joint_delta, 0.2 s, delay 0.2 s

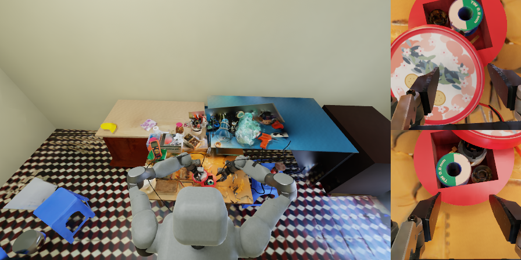R joints 24 44 -87 75 46 -6 -50, 505 -156 84, -1 49 -87, 100 -1 -2, 56. L joints -10 -62 63 -77 -32 35 49, 504 -18 86, -1 -39 -92, -100 1 1, 54. Camera -114 9 1317, 69 2 -72, 4 -100 1

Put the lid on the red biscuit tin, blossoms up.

R512629501408516413453499 L510533498628484342594500
